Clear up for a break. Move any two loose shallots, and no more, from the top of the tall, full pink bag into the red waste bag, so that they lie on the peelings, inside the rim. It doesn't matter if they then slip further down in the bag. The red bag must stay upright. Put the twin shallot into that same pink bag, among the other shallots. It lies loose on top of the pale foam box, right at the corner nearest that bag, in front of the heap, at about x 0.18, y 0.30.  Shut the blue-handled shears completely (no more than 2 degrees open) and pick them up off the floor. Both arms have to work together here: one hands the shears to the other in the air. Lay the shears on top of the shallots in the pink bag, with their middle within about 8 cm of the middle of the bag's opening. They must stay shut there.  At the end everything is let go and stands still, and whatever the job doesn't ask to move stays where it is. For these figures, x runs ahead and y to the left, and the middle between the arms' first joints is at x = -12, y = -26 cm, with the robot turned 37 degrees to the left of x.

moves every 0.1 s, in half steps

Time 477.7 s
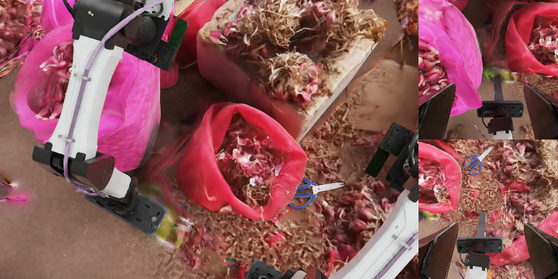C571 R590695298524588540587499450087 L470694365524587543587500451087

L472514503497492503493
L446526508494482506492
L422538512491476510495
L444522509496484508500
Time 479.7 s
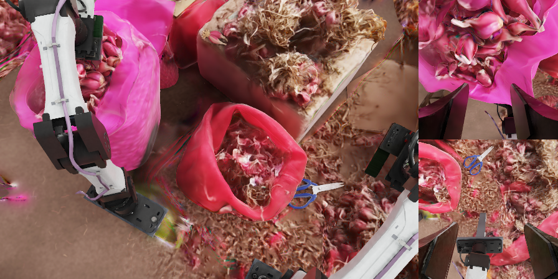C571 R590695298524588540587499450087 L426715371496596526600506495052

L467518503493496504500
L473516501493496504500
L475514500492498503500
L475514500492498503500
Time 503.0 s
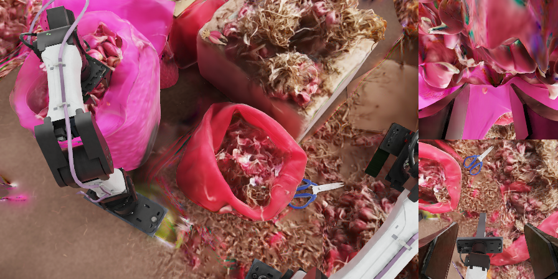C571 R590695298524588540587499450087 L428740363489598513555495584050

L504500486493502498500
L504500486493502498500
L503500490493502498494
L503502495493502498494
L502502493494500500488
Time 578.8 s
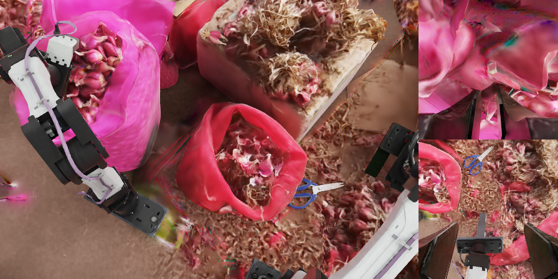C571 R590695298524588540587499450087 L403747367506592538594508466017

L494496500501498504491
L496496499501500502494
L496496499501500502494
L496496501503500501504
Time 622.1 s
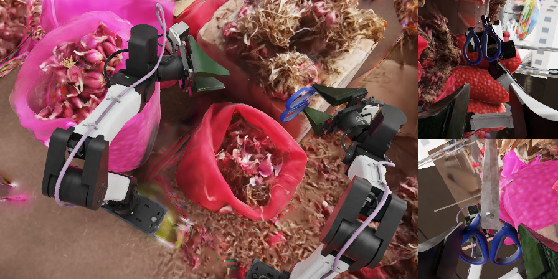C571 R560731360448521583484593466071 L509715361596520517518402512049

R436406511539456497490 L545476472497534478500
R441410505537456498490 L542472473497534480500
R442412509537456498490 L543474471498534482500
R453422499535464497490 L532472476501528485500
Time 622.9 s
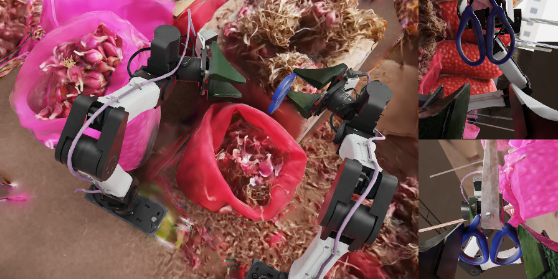C571 R548725366430511570487595472071 L519717356599512495512403520049

R469438489528474495490 L519468487505518490500
R473438488526476495490 L518468490505518490500
R475440487526476495490 L520470489505518490500
R475440487526476495490 L520470489505518490500
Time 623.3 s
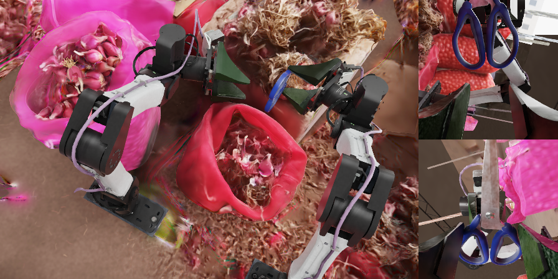C571 R545724367426509566487595473071 L521717356599509489512403522049

R478440486526478495490 L515472489508516491500
R483444482526482495490 L510470492508512491500
R489446480523484494490 L506470494510508492500
R491446480523486494490 L505472496510508492500
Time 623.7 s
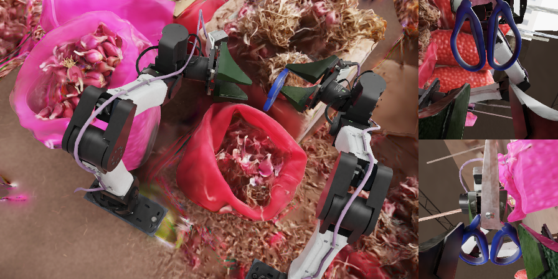C571 R544723368424507564487596474071 L522716355599508487511403522049

R491448480523486494490 L505474496508508493500
R492448482523488494490 L505474496508508493500
R492452484521490493490 L505478496507506496500
R496458487519492494490 L503488497505504496500
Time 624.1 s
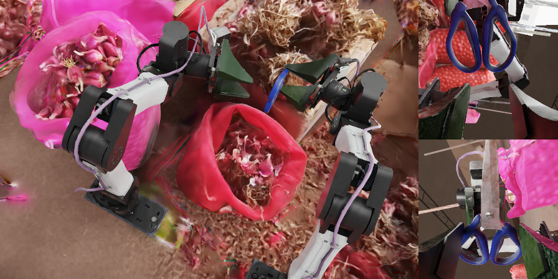C571 R543721367421505561489597478071 L523713355599506484509402519049

R496466489513496496490 L501496497
R497470492511498496490
R498474494508500497490
R499480498
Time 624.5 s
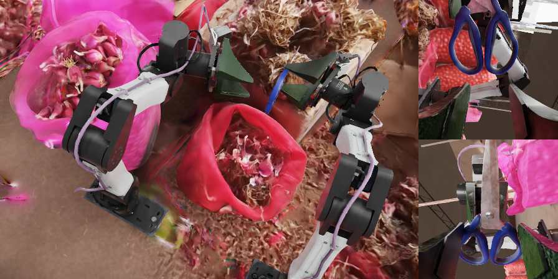C571 R543717365420503559491598483071 L523713355598505483508402517049

R500490500
hold
R503506503
R501506504
R501506504
R501506502
R501506502
R503506501
R503506501
R501506502
R501506502
R503506501 L521504495500502500500
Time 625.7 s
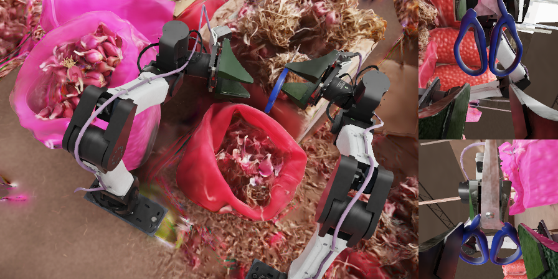C571 R543716365420503559491598484071 L523713354598505483508402517049

R501506502 L541504490
R501504502 L555504488502504499500
R501504502 L553498495
R500504500 L544488506508498497500
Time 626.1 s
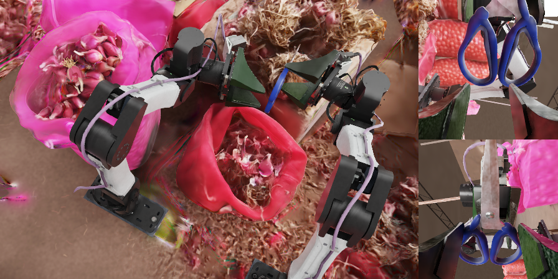C571 R543716365420503559491598484071 L529716350597506477511403520049

R500504500 L528482514509494497500
R500504500 L524482515509494497500
R500504500 L523486513508494497500
R500504500 L527486510506494498500
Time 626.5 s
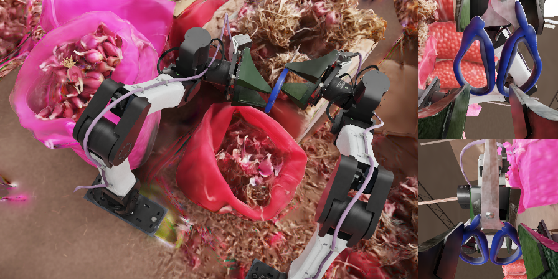C571 R543716365420503559491598484071 L533716350597507478511402518049

R500504500 L523486511505496496500
R500504500 L521486512505494496500
L521486512505496496500
L518486511505496496500
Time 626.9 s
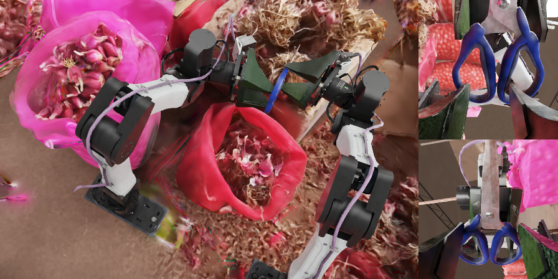C571 R543716365420503559491598484071 L536716350597507478511402518049

L518484509505496496500
L516486509506496498500
L514486510506496498500
L512486511506496498500
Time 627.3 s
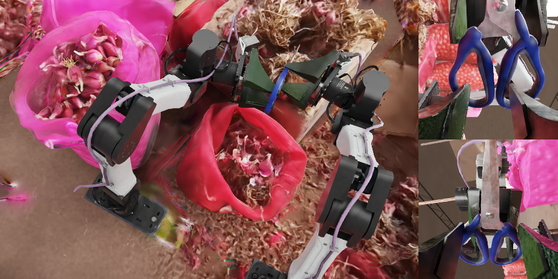C571 R543716365420503559491598483071 L537715349597506478511402518049

L508488512506496498500
L506490513504496499500
L506488513504496499500
L506488513504496499500
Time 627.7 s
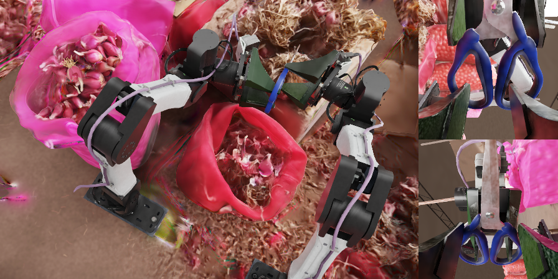C571 R543716365420503559491598483071 L538715350597506479510402517049

L506490511
L502498506
L501502504
hold
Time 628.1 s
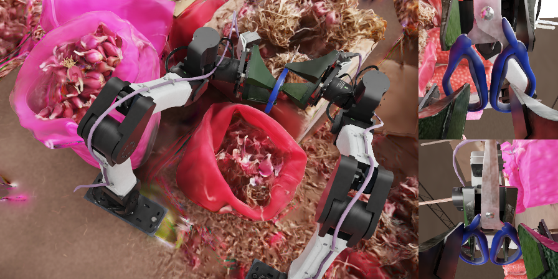C571 R543716365420503559491598483071 L538714351598506480510402516049

hold
hold
L500500500502500499460
L500500500502500499460
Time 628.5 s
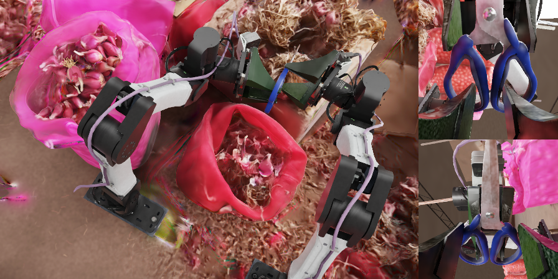C571 R543716365420503559491598484071 L538714351598506480510402516028

L500500500502500499466
L500500500502500499479
L500500500502500499479
L500500500502500499479
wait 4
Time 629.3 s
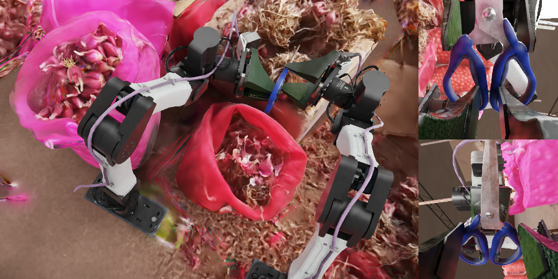C571 R543716365420503559491598484071 L538714351598506480510402516022

R500502500500500500516
R500502500500500500516
R500502500498500501515
L499496498
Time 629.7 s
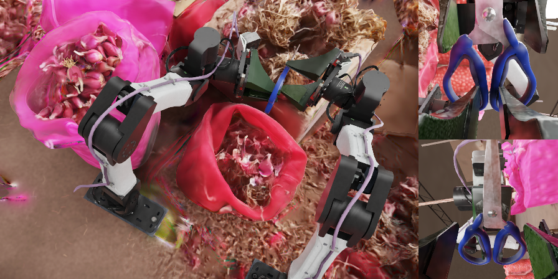C571 R543716365420503559491598483086 L538715351598507480510402515022

L497494499
L499494498
L499494498
R521502487503502497500 L472492510502496499490
R542500473506504494500 L444490521506492500490
R552498466508506491500 L427488527508488499490
R554488465516512484500 L407480523518482502490
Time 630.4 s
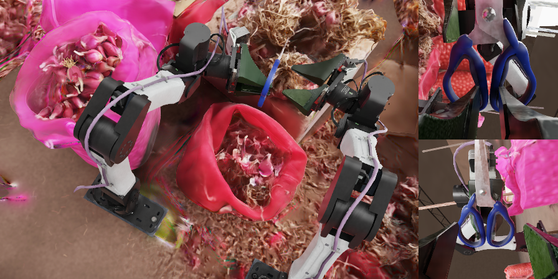C571 R548720364422505563491598482086 L532715356599508488510402515022

R538476464525514475500 L404474509527478504490
R517468469527510474500 L422478495525484504490
R514466474530512469500 L422482495525482506490
R521474476529516467500 L421494504525478511490
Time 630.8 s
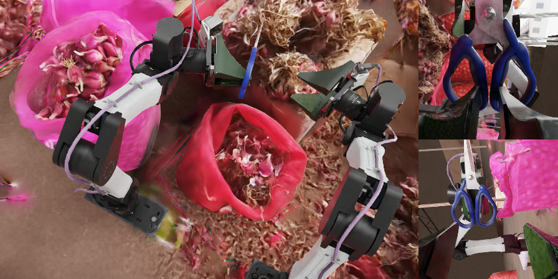C571 R550718359426506567501600491086 L520710359599510500510401502022

R525482479524516471500 L430504505518478511490
R529482480524518466500 L426500506522474514490
R529480480526520464500 L421500504522472516490
R523482482521516468500 L430504500517476513490
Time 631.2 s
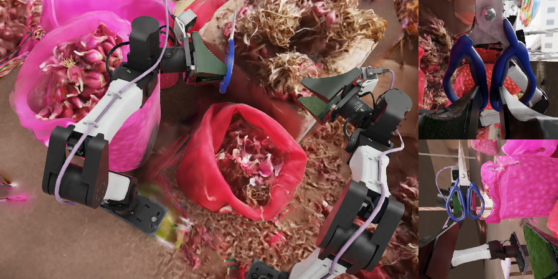C571 R553718357432509573512599498086 L511708361598514513515401493022

R525480481522516465500 L423504503518474517490
R527480480523518461500 L422508501517474520490
R525484479518516466500 L432510498512478517490
R526482478519516462500 L425504498517474520490
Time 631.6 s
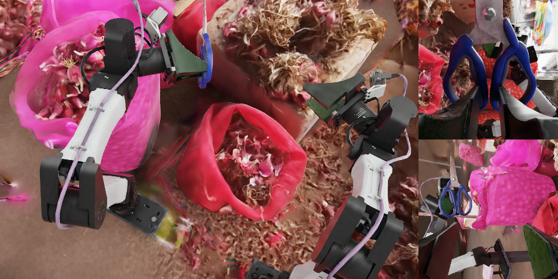C571 R556717354441514580529596505086 L497707364593520532526404486022

R528482478519516458500 L422502495518474521490
R525486479515512463500 L433502495515478518490
R526484478516512459500 L427498495518478521490
R530486477514512455500 L425496496519478525490
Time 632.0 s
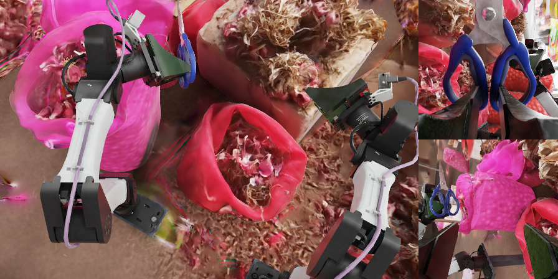C571 R559716352448518584545589508086 L486708365585527546537409484022

R525488479512510462500 L435490495518482521490
R526486476512510460500 L430488492519480525490
R527488474511508456500 L427492489518480528490
R524488477510508461500 L435494488515482525490
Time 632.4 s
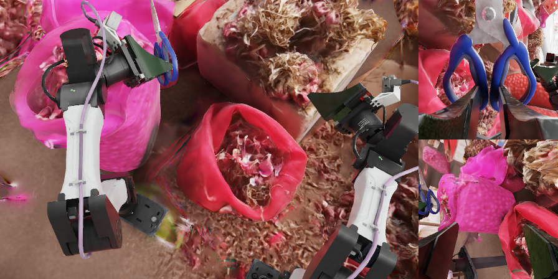C571 R562716349456524586560580509086 L474707366574533559551416483022

R525486475509506459500 L428494488513480527490
R527484474510506454500 L425494485512480530490
R526486476507504459500 L432494487511482526490
R526482476509504457500 L428494486512482528490
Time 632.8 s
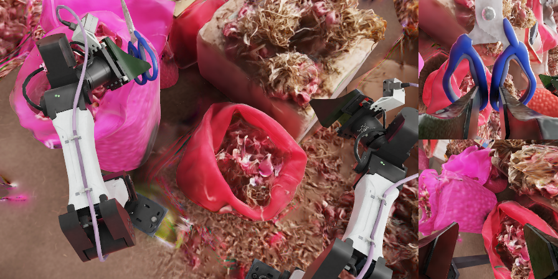C571 R565717346462530588573568508086 L462708366561539569564424487022

R528478478508502455500 L427496483508486529490
R526474478509502457500 L427494485508486529490
R529468480509500457500 L423494486506488532490
R530464482510500454500 L423502486502490531490
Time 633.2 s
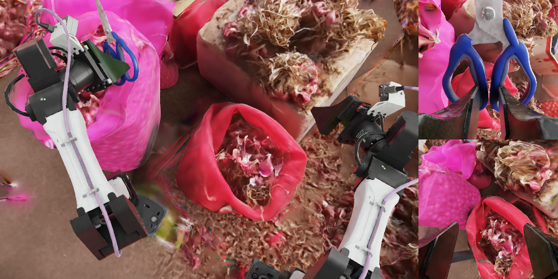C571 R567719343468537587583555507086 L449707365547545576576435492022

R530460483510498454500 L418504488500490530490
R530456483509498453500 L417512486498494532490
R530456483509496453500 L418516483496498533490
R530456483507496453500 L420520483494500534490
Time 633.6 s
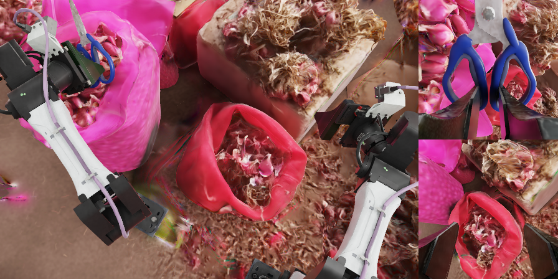C571 R570718340474543586591540508086 L434709365533553578586449499022

R525458487509496463500 L446516484496502525490
R525458487507496466500 L452526483496508525490
R525458485507494464500 L451536479496512525490
R526454485507494459500 L436544479495512529490
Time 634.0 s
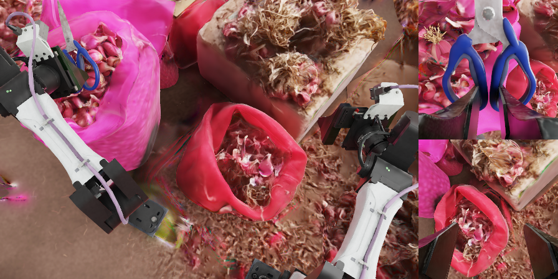C571 R572719338477547585595529510086 L426713363527559576591459499022

R523452488509494465500 L452534483495510523490
R523452486509494463500 L462542481495516523490
R523454486507492464500 L465552478494518521490
R525454485505492460500 L457568474493520522490
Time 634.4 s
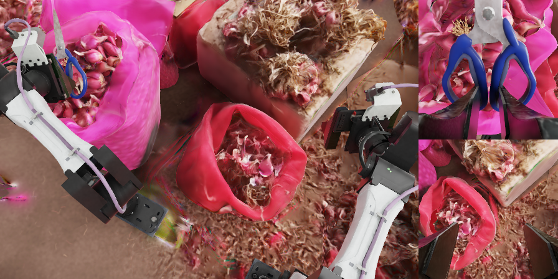C571 R574718336481552583598515513086 L415721361521566572597474495022

R521454489507492466500 L471564476492516515490
R516456492508494474500 L475568475492518513490
R511456496511496482500 L474564479494520515490
R510454499512498485500 L471562482496518514490
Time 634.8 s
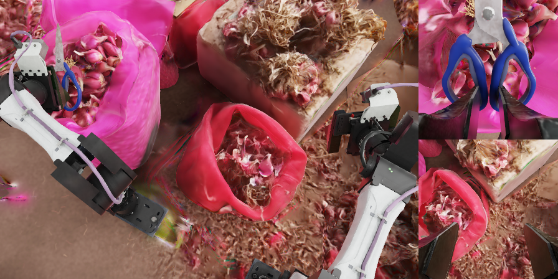C571 R576718335483555582599507515086 L410729358521571567598481490022

R509452501513498487500 L475558483496518512490
R509452501513498489500 L483548487497516510490
R507458502512500492500 L490532491500512506490
R505472503507500496500 L499530492502506499490
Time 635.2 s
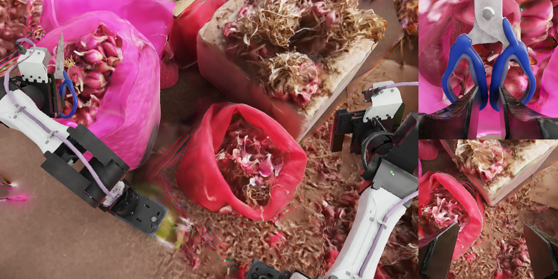C571 R577714335485553584599502516086 L406736356520575564598488483022

R501490502 L506530492
L508532493502502493490
R500506500 L509526495502502493490
R500506500 L509524497502500493490
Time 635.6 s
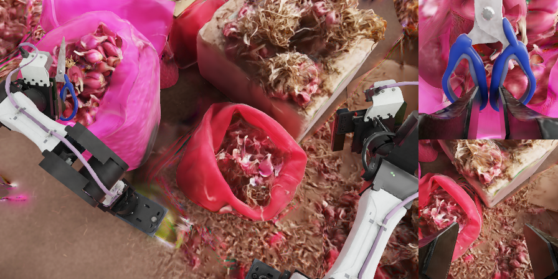C571 R577712335486551585599500516086 L405739356520575563598490481022

R500506500 L511526496502500493490
R498506501 L513522496501500491490
R498506501 L513520496501500491490
R498506501 L511516496501500491490
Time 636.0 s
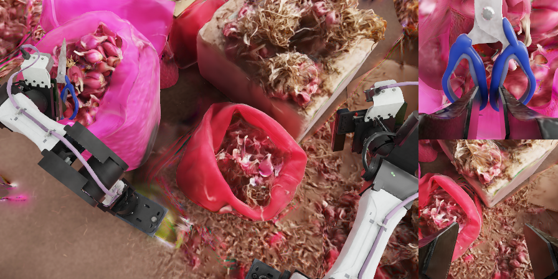C571 R577712335486551585599500516086 L405741356519575564598491481022

R498506501 L513516496501500491490
R498504501 L515516493501500491490
R498504501 L515514493501500491490
R498504501 L515514493501500491490
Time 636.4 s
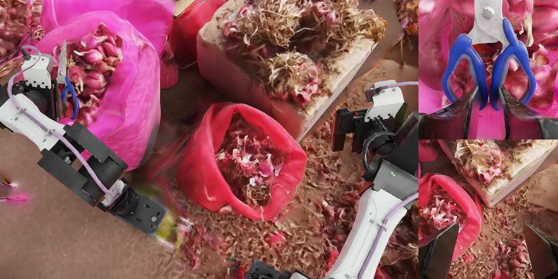C571 R577712335486551585599501516086 L405742356519575564598491481022

R499504503 L515512493501500491490
R499504503 L515512493501500491490
R499504503 L513508496501500491521
L511502501502500493521
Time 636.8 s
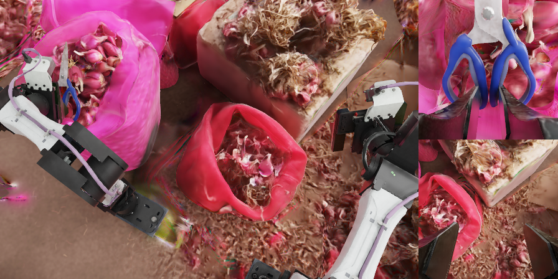C571 R577712335486552584599501516086 L406743355520575563598489482031

L510498503503502495518
L506500500
L506502498
L503502497
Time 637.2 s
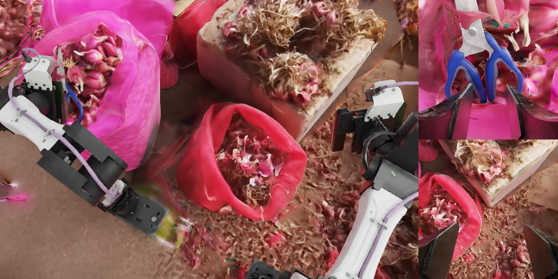C571 R577712335486552584599501516086 L406743356522573565597488481041

L503502497
L503502497
L501502497
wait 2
L494478483
L489452468
L488416470497498505508
